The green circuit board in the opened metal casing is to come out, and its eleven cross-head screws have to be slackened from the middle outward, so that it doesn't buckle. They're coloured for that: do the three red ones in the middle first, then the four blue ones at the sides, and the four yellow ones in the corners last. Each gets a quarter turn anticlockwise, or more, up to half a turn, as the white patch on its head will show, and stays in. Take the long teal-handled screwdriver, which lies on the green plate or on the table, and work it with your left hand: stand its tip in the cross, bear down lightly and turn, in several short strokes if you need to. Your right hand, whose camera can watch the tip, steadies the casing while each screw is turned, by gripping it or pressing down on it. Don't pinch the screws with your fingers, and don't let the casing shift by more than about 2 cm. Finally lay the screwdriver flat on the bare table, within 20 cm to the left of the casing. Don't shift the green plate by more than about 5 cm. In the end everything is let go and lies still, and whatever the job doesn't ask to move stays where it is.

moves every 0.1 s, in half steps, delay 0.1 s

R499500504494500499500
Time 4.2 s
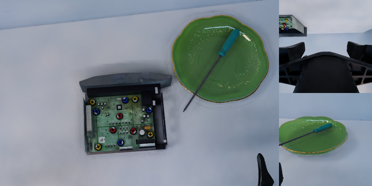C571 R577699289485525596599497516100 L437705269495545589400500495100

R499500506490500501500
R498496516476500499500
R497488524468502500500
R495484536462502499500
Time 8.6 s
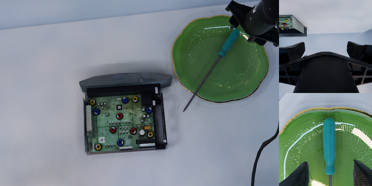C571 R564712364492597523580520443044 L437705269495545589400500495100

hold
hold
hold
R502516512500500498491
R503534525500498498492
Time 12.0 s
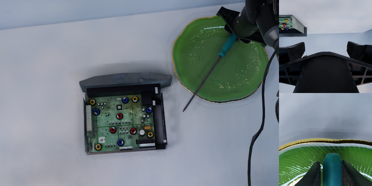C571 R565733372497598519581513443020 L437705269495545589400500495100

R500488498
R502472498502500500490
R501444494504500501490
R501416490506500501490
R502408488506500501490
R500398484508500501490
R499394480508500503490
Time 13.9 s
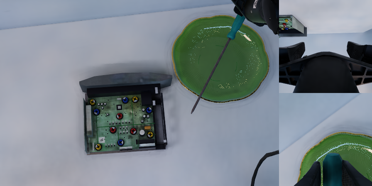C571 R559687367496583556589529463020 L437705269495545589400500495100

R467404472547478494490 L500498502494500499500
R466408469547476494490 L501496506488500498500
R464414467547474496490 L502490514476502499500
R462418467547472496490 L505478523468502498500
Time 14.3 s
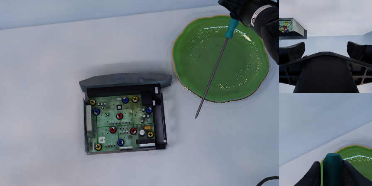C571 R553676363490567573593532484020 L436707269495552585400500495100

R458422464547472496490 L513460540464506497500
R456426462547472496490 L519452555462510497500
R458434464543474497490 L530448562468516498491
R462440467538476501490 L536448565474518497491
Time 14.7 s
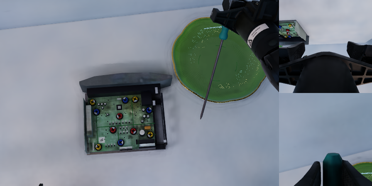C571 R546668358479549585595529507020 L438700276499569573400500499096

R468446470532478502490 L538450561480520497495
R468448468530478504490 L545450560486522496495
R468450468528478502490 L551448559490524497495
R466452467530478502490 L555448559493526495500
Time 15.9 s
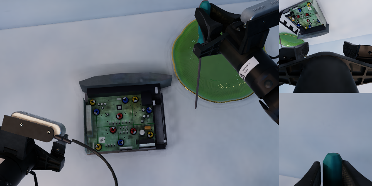C571 R531660349450519584586521547020 L457681299522577560405504530080

R478468471520484505490 L550462533501518496500
R478466471519484507490 L554462531501520496494
R474468468520480505490 L560460534501522494494
R468468466522476505490 L569452541501526494500
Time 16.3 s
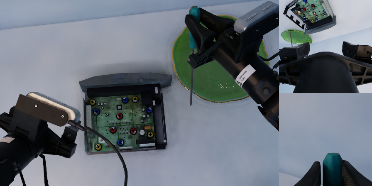C571 R526658345440511579580517558020 L465675305529576557409504541075

R477472473516482504490 L555464529501520494500
R477476475515482506490 L557464527501520494495
R475482475513482508490 L563462530501524494495
R469484472515478508490 L574454538503528494500
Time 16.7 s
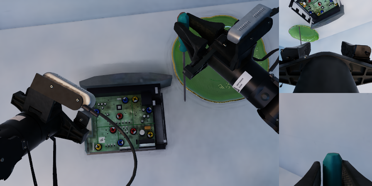C571 R519655339429501570570511571020 L475668311538575554415506552070

R480486479511484505490 L559466528502522496500
R478486479513482506490 L561466526503522494494
R477486477513480506490 L565464528503526494494
R473486474515478508490 L574460534503528494500
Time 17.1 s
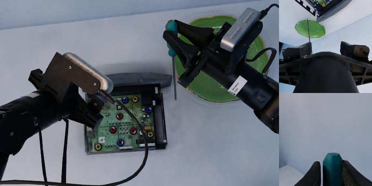C571 R515655336421496561561509579020 L482664316544574551421506561066

R484488484511484505490 L559468524503522494500
R488486486511486505490 L554474519503522494493
R489486489511486505490 L548478518503520494493
R489482489511488507490 L548478518503522494500
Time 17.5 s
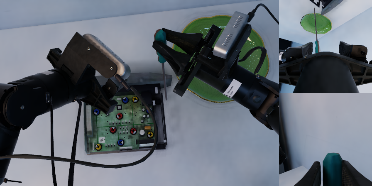C571 R509656331414491549549506587020 L491659321552572546430506571058

R493478493511490507490 L545480514502518496500
R495476495509492507490 L539482511501516496500
R496478498509494505490 L533484508501514496500
R502480500507498505490 L526488503501510496500
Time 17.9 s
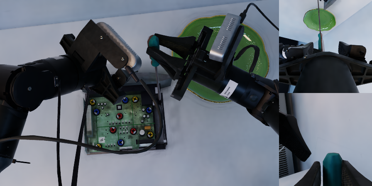C571 R507655330410487543543504590020 L496657324556571543435505576058

R504480502505500505490 L524490501501510496500
R504480502505500505490 L524490503501510496500
R502480502507498505490 L526490505501510496500
R500480500507496505490 L528490506501510496500
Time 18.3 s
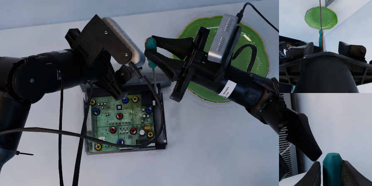C571 R506655328409486539539503592020 L498656325558570541438505579058

R502480502505498505490 L524490503501510496500
R505480505506502503490 L520492499501508496500
R509480507504504502490 L515492496499506496500
R509480509504506502490 L513494496
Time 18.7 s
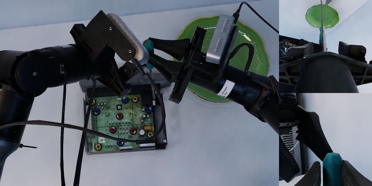C571 R505655328408485536536502593020 L500655326560570540440505580058

R509480509503506504490 L510494497
R509480509503506504490 L510494497
R509482509501504504490 L508494497
R507484507 L506496497
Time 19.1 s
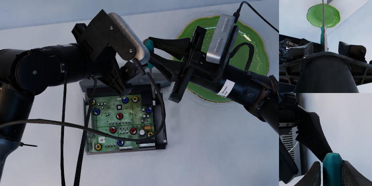C571 R505654328408484537537501593020 L501655326561569539441506581058

R505488505 L504498499
R504494501
R504496501
hold
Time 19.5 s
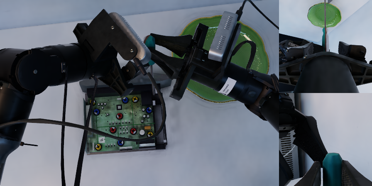C571 R505653329409483537538501593020 L501654326561569539442506581058

hold
hold
hold
L505510505
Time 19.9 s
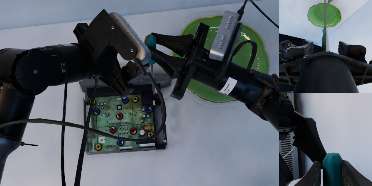C571 R506653329409482537538501593020 L501655326561569538442506581058

L511518509
L518532518500500502500
L521540525
L519538525
L517534522
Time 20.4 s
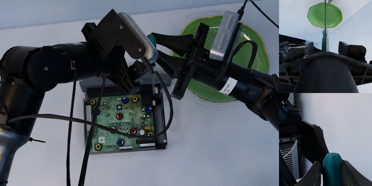C571 R506653329409482537538501593020 L504658328562569538443507582058

L514530518
L512526516502498502500
L510524513
L509518511
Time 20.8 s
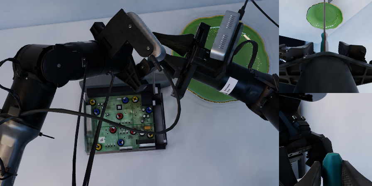C571 R506653329409482538538501592020 L507662330562569537443506582058

R496502498 L507518511500498502490
R496500498 L507518511500496502490
L506516513502496502495
L504512513502496502495
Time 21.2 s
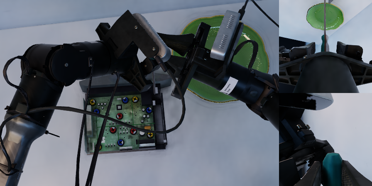C571 R506653329409483538538501592020 L509665331561570537444506582049

L501508510502496500495
L499506508502496500460
L497502508502496500460
L497502508502496500470
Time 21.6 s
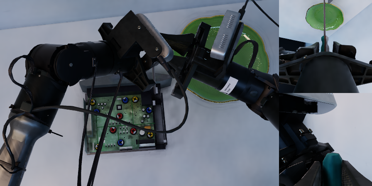C571 R506653329409483538539501592020 L510666331561570537444506583019

L495502507502496500482
L495502507502496500482
L495502507502496500482
L495502507
L495502507
L495500505
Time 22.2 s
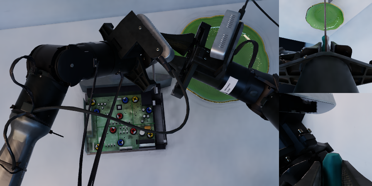C571 R506653330409483539539501592020 L510666331561570537443506582019

L495500505
R499498496 L495500505
R499498496 L496500503
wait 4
R500498498502500500523
R500498498502500500523
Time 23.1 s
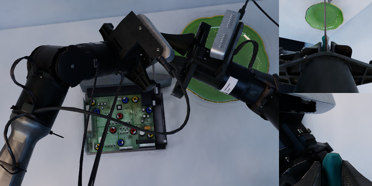C571 R506653330409483539539501592023 L510666331561570538443505582019

R498498498502500500519
R496506499 L506494497
R498508500 L509492495
R498508500 L509492495
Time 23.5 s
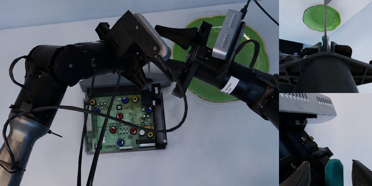C571 R507652330410481539539502592041 L508667333559571539442504581019

R498508500 L509494495
R511510495 L509494495
R524514489 L507494495
R547526480499502494500 L506494497
R564538474500502488500 L504496497
R557536483500502488500 L502496498
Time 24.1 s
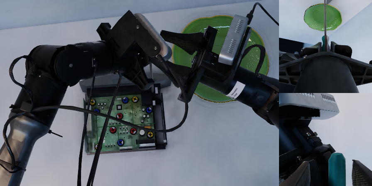C571 R510653326409482538538501592042 L509667332560570538442505581019

R548550490496504481484 L493498495500496502490
R547562498495508475484 L483500492498492504490
R542568499493510473491 L479502489498490504490
R536578503492508471487 L464502483498484504490
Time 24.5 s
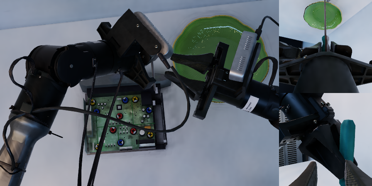C571 R516661321407492535535497593027 L509665332560569540440506580019

R530588506490506468487 L454502480497478506490
R525596507488506466493 L446502477497472506490
R523570513491508477500 L458502484499480506490
R518574516491506477493 L460506485499480506490
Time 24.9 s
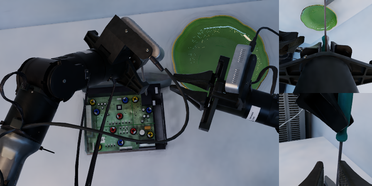C571 R518674317406510532532495595015 L503664329554570547430506571019

R516584518489502474493 L460510483499476506490
R514602516486500470500 L454512480497472506490
R516582516489502476500 L462510485498478504490
R512582516489502476495 L463512487499478504490
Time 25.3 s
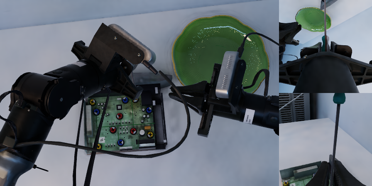C571 R518685316406522527527495596005 L497665327547571552421506561019

R506588515489498476495 L463514487499474504490
R504600515487496472500 L459518487499470504490
R506580517491498479500 L465514489499476504490
R504576519493496479500 L467516492499476504490
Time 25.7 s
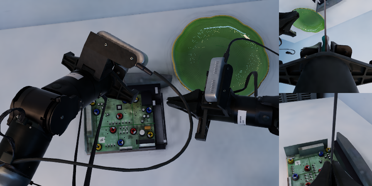C571 R517698314408535520521499598000 L493666326539572558413507550019

R501582520493494479500 L469520492499474504490
R499588520493492477500 L467524490498472502490
R503570521494496481500 L473520492499478504490
R505560521498498484500 L470524494500472502490
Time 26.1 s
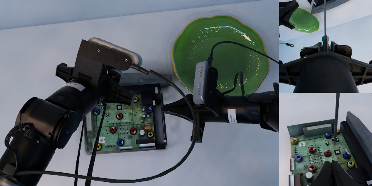C571 R515709314411544511513501599000 L489669325531572562407508537019

R505552521498498486500 L470528494500466502490
R507542523500500488500 L472524494500470502490
R509528521499504490500 L470524496500466500490
R511516522501506494500 L470522496500464500490
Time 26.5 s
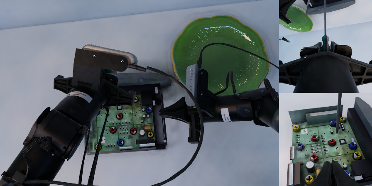C571 R515715314413548507508501600000 L487672324521573565403510520019

R511512524499508496500 L474518495500470500490
R513512524499508496500 L472514494500468500490
R513510524499510496500 L469516494498466502490
R510510517498508498500 L471516492496470501490
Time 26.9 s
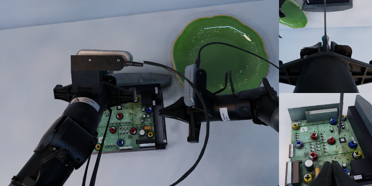C571 R515715314413549507508500600000 L485673324512571569401514503019

R508506513500506498500 L467516494496468501490
R507502511 L467516494496468501490
R505498509 L470516494496470503490
R501498506 L472512496498476504490
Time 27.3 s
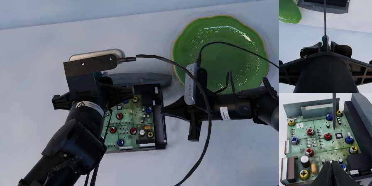C571 R516716316414550509510501599000 L482674322503572569403518486019

L476510499497480506490
L480504501499486506490
L482504502499492508490
L484504502501496508490
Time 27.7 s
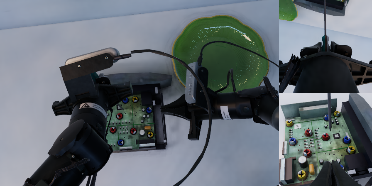C571 R516716316414550509511501599000 L480675322499573568404519478019

L486504502501498510490
L486504502501498510490
L486504500499500510490
L488504500499500508490
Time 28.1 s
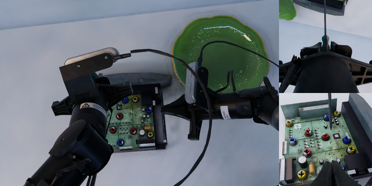C571 R516716316414550509511501599000 L480675322497573568404518477019

L492504501
L494502501
L496502499
L496502499
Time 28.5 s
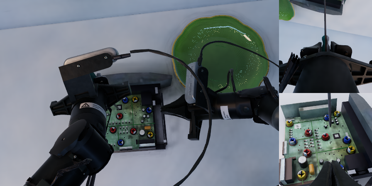C571 R516716316414550509511501599000 L479675322496573568404516477019

hold
hold
R500504498 L504500502500508502490
R498508498 L511498505499516506490
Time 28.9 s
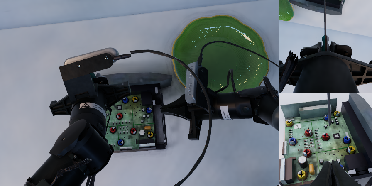C571 R516716316414550509511501599000 L479675322496573568404515478019

R497516496 L521494507501530508490
R497524492 L531492510501540510490
R497528490 L535490509503548508490
R498528488 L535488507503550506490
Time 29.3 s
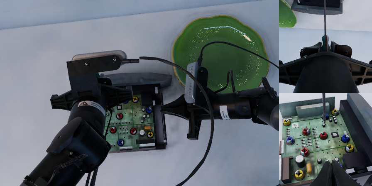C571 R516719317414550510512501599000 L482676323503574567400506497019

R497524490 L534486504505552505490
R497520490 L530486500505552505490
R497520490 L529484496508552503490
R498518488 L525486491508552503490
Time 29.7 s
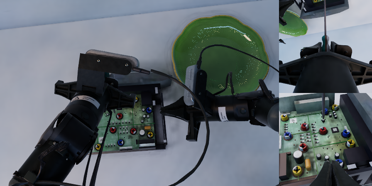C571 R516721317414550511513501599000 L486676324516575564402502522019

R498518488 L524486489508552501490
R498518488 L522486489506552501490
R498518488 L522486489508550499490
R500520488 L520484486508550499490
